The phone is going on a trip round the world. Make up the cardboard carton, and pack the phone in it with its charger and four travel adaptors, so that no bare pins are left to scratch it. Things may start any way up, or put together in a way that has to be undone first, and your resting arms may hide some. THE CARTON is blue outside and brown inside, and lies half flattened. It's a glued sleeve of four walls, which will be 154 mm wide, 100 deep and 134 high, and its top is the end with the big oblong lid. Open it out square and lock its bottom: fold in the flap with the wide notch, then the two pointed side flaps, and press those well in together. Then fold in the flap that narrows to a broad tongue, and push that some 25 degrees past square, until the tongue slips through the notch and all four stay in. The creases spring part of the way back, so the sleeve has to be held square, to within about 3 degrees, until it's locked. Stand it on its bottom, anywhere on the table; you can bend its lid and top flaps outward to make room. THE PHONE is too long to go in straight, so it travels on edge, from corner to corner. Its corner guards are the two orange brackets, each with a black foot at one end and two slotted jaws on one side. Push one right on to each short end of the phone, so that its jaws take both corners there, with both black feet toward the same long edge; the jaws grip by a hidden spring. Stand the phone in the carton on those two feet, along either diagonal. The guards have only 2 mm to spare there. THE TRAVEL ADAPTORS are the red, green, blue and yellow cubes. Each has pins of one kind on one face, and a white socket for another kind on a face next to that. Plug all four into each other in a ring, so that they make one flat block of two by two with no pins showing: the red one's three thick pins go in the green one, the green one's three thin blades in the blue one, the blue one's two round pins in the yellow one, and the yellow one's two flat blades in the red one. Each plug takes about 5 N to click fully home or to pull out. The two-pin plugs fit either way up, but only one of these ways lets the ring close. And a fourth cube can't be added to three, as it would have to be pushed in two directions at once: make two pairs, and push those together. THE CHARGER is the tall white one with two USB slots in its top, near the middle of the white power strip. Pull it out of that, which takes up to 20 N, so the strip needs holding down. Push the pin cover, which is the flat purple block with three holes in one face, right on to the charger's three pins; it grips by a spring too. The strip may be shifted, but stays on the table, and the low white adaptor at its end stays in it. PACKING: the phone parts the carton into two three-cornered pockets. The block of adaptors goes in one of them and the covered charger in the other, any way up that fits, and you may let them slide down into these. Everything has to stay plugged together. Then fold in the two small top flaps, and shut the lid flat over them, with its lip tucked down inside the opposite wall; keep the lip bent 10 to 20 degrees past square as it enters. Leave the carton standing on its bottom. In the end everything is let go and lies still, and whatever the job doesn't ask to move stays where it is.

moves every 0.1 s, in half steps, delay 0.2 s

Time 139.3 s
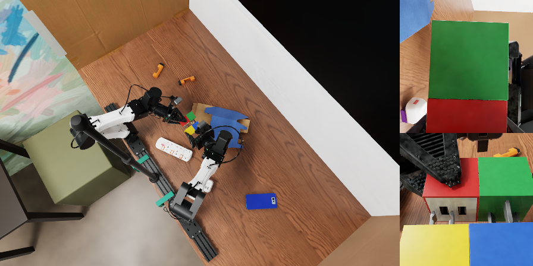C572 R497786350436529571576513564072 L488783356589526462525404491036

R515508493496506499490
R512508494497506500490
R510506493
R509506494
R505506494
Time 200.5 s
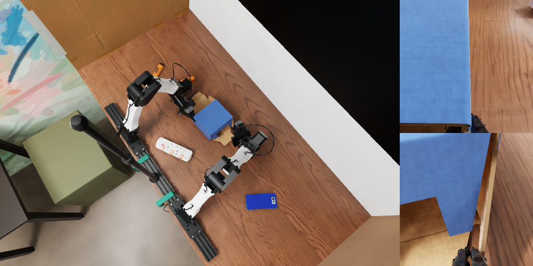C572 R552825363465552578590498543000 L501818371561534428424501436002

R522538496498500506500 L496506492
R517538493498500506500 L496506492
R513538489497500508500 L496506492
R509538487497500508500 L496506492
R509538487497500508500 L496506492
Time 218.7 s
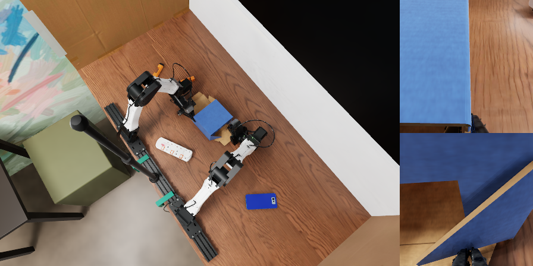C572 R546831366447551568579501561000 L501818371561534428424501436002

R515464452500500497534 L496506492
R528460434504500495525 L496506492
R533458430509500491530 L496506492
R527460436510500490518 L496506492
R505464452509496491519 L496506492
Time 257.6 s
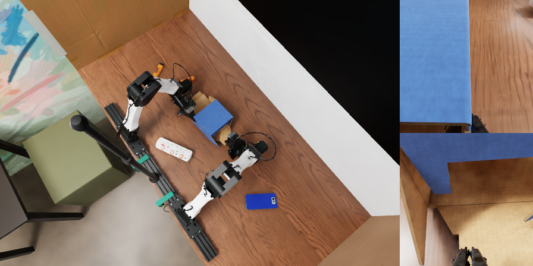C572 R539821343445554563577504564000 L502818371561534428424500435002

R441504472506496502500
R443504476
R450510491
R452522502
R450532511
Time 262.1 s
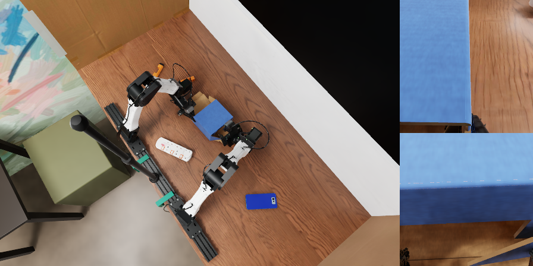C572 R539825363449553567578497562076 L501818371561534428424500435002

R482518494498492506500
R486516492499494504500
R491516491501494506500
R495516489501494506500
R498516486501496506500
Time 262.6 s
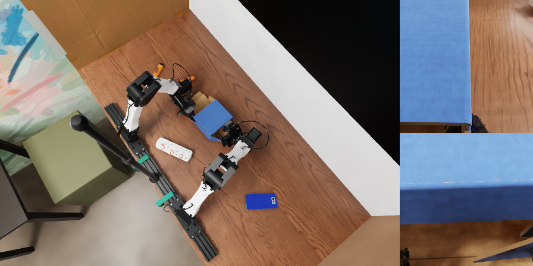C572 R538826362448554566578498563076 L501818371561534428424501435002

R505514486501496506500
R503514485501496506500
R508512486
R514512488
R518514486
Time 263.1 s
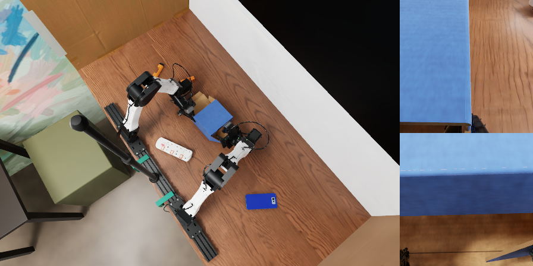C572 R537826360446554565577500564076 L501818371561534428424501435002

R519514487
R528510478
R536508471
R543504467
R544504470
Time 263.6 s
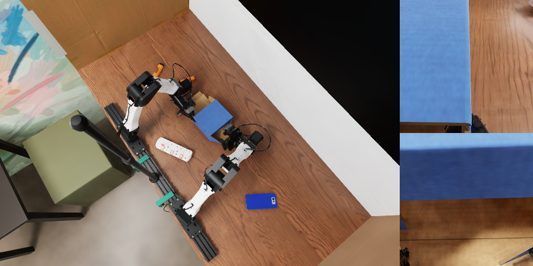C572 R539826356445554564576502565076 L501818371561534428424501435002

R538506475507498497500
R533508482507498497500
R525510489
R524510490
R523510489
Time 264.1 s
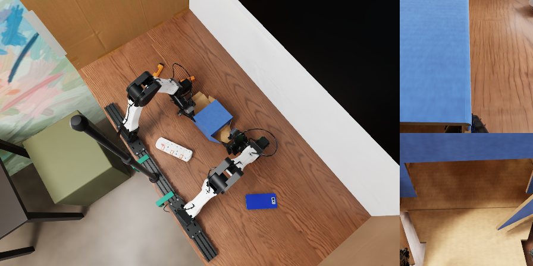C572 R544824350445554564576501565076 L501818371561534428424501435002

R524510488
R525510486
R525510489
R520510492
R517512497
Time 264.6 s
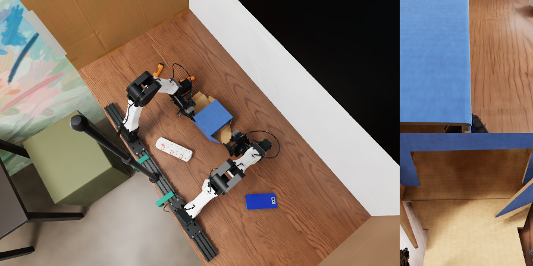C572 R546824348445554564576500565076 L501818371561534428424501435002

R514512498
R513512499
R513512499
R513512499
R511512498
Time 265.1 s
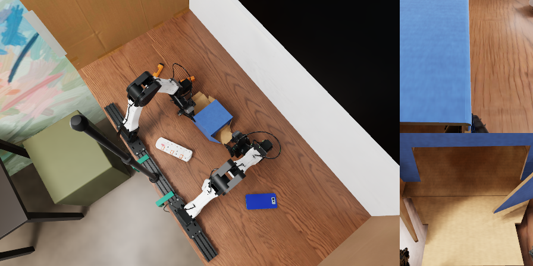C572 R547823347445553564576499565076 L501818371561534428424501435002

R506506499
hold
hold
hold
hold
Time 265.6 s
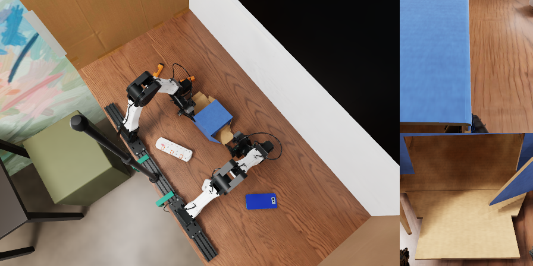C572 R548825347445552565576500565076 L501818371561534428424501435002

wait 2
R483496485499500502460
R465490470499500502460
R445486457499500502460
R442468458504498495463
R443460466506498492475
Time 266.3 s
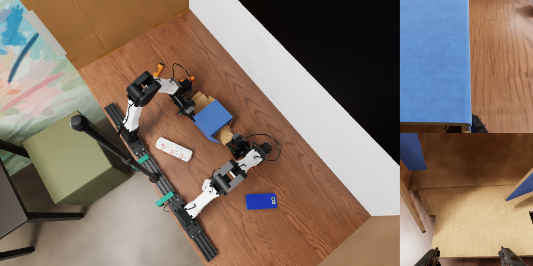C572 R545828344442552563576505565031 L501818371561534428424501435002

R441466469506498492500
R438486480504500495500
R440498491
R443506511
R449508522
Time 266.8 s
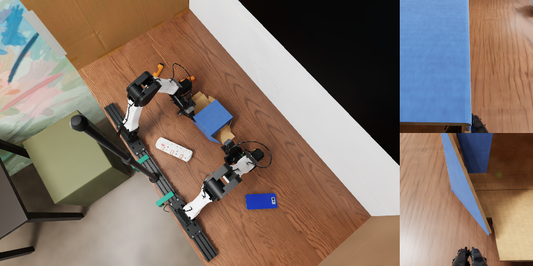C572 R535826337444552565576500565000 L501818371561534428424501435002

R463500517
R474492506
R489488515
R499486529
R503486544
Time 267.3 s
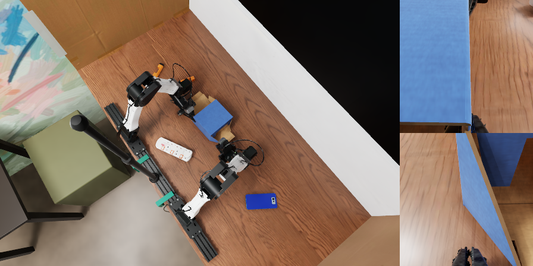C572 R529829340444552565576501565000 L501818371561534428424501435002

R508490553
R500502552
R494506550
R482504549
R475502548
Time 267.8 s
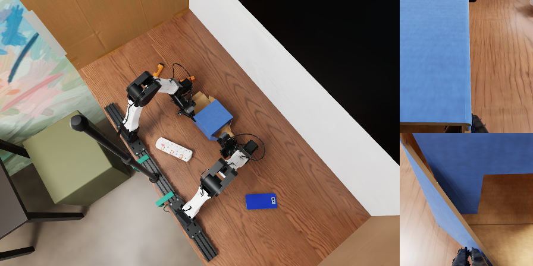C572 R531827348444551565576500565000 L502818371561534428424501435002

R477502535
R478502524
R485502514
R486502512
R494502505
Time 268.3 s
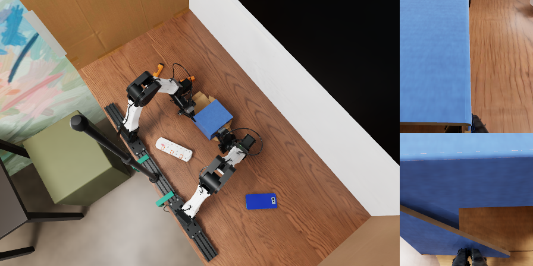C572 R530827354445552565577501564000 L502818371561534428424501435002

R497502500
R507502490
R514502481
R520502475
R528502471
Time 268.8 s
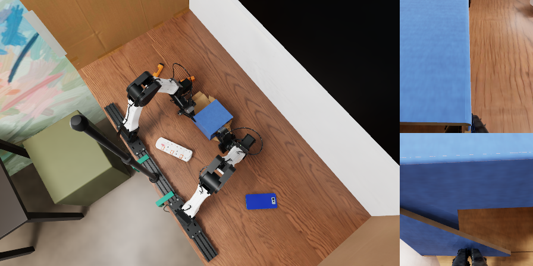C572 R529827354444552565576502565000 L502818371561534428424501435002

R536498471
R538496471505500496500
R540494472506498495514
R542492473505498496507
R540494489506498495528
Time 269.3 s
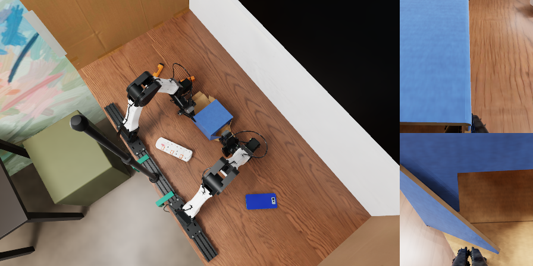C572 R534827348444553564576503564002 L502818371561534428424501435002

R538496503506498495524
R524498505505498496513
R519500504504498498529
R520500502503500500529
R525498503501500498514
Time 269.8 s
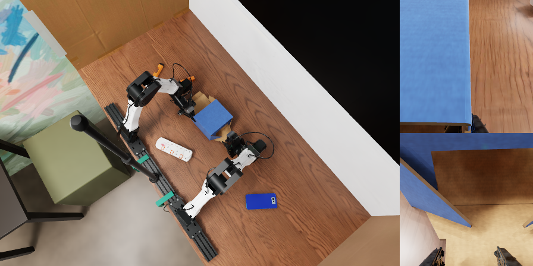C572 R541827348444552564576501565039 L502818371561534428424501435002

R520498500
R519500501500502500524
R519502501500502500523
R520502500500502500511
R517502497
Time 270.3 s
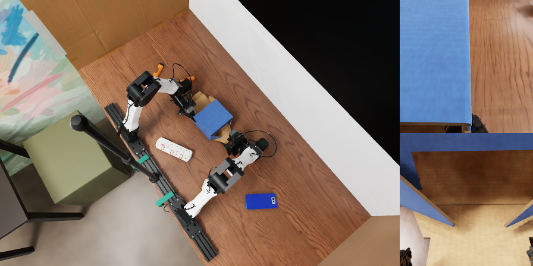C572 R544826350444552564575500566078 L502818371561534428424501435002

R514500495
R509502494
R507502493
R507502493
R507502493
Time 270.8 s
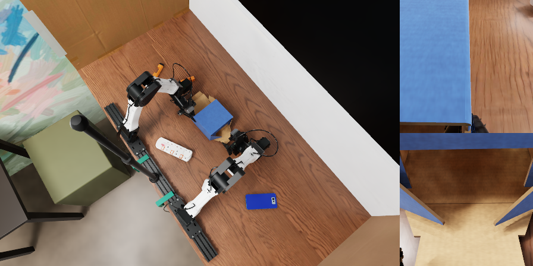C572 R545826351444552565576500566083 L502818371561534428424501435002

R506502495
R502500497
hold
hold
hold
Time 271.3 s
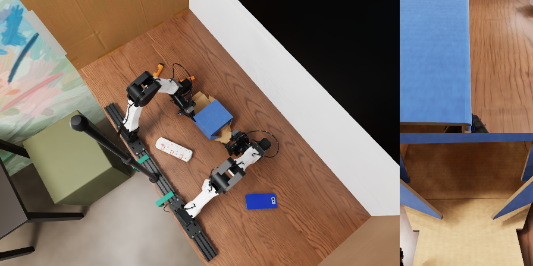C572 R546826350445552565576500565083 L502818371561534428424501435002

R488504513
R477510525500498503500
R468514534
R459516537498498506500
R453514535497500508500
R453514528494500508500
R454510523493502510500
R457506525494502508500
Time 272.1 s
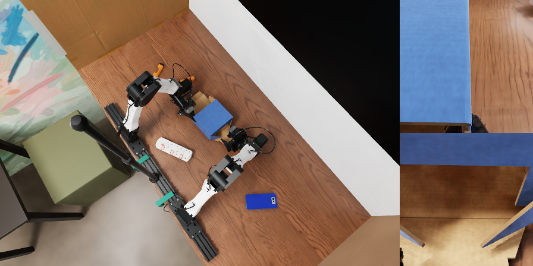C572 R543828356445552566575496566083 L501818371561534428424501435002

R457504525494502508500
R456500527494500505500
R452498529494500505500
R449498530495498504500
R444496533496498505500
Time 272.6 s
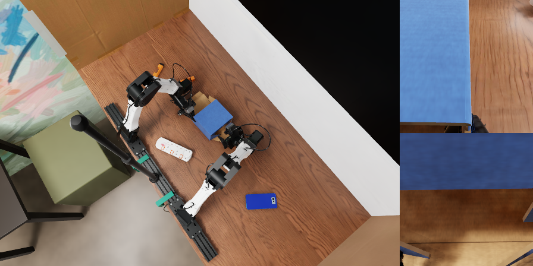C572 R540829361446551567577498564083 L501818371561534428424501435002

R443494535496496505500
R446492527496496505500
R450492521496496505500
R453490518499494504500
R455490514500492503500
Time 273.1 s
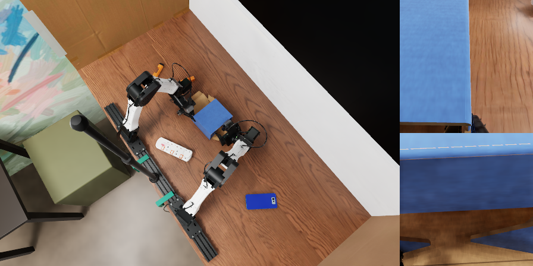C572 R537830365447552567578499563083 L501818372562534429424500435002

R455490514500492503500
R455490514502492501500
R465488504502492501500
R479488492503494502500
R499482482503494502500
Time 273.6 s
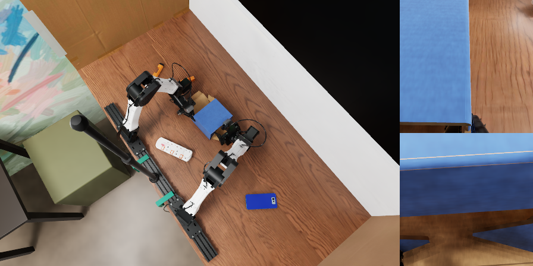C572 R536831366447553566578501562083 L501818372562534429424500435002

R512480474504496501500
R526478472508498499500
R537476473510500497500
R541476471508500496500
R548476468509502494500
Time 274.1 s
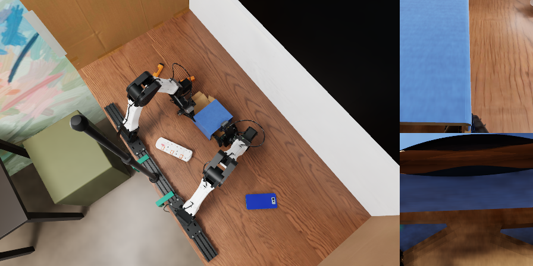C572 R533832363443553563576504565083 L501818371561534429424500435002

R554474470510502493500
R560474469510502493500
R565470465510504490500
R566474464510504490500
R558478468509504491500
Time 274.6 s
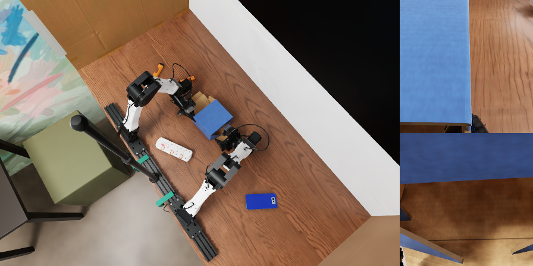C572 R537830356441552562575506566083 L501818371561534428424501435002

R556478474510502490500
R549482476507502490500
R548486478507502490500
R545490478506504492500
R544492477505504494500
